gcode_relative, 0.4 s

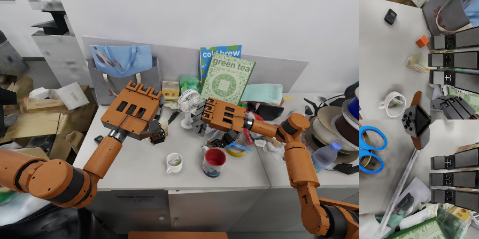R 560 -124 51, 5 5 -100, -92 -38 -7, 36, tips -133 -56 129, -135 -96 128, -112 -123 126, -91 -150 114. L 485 87 194, 6 0 -100, 89 45 5, 32, tips -134 63 125, -128 101 124, -103 126 124, -80 151 112. Base. Head 0 46. Camera 85 1 656, 69 0 -72, 1 -100 1

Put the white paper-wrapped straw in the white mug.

T1 G91 G1 X2.5 Y-0.2 Z-6.3 A0.0 B0.0 C0.0 S35.1
T2 G91 G1 X0.0 Y0.0 Z0.0 A0.0 B0.0 C0.0 S31.3
